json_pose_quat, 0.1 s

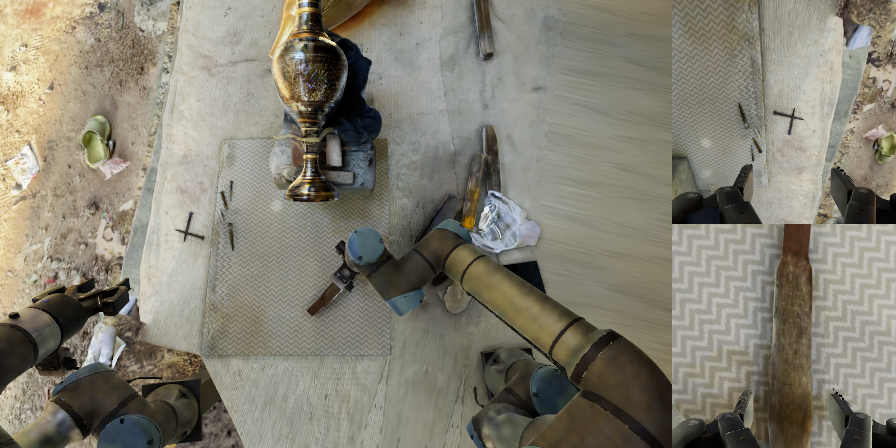R 342 -74 73, -5 2 -100, 75 66 -2, 65. L 335 429 386, 43 -6 -90, 14 99 0, 65. Camera 268 -10 1104, 19 -2 -98, -10 -99 0
{"right": {"position": [0.342, -0.074, 0.073], "rotation": [0.029, -0.414, -0.910, 0.000], "gripper": 0.065}, "left": {"position": [0.335, 0.429, 0.386], "rotation": [0.220, 0.067, 0.973, -0.015], "gripper": 0.065}}

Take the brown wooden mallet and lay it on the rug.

{"right": {"position": [0.341, -0.074, 0.047], "rotation": [0.030, -0.414, -0.910, 0.000]}, "left": {"position": [0.335, 0.428, 0.386]}}
